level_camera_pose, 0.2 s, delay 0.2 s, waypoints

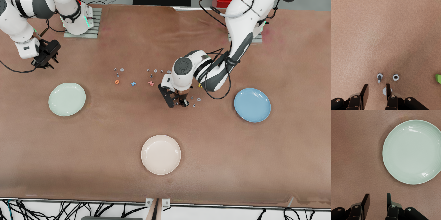R -545 859 520, 1 100 0, -49 0 -87, 32. L 84 988 380, 1 100 0, -46 1 89, 33. Camera 1033, 1 95 31, 100 -1 0
R364715380501600500451500413032 L521747345501600500454501589033

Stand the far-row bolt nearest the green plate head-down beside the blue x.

R364715380501600499451499413032 L520746344500600500456500590032
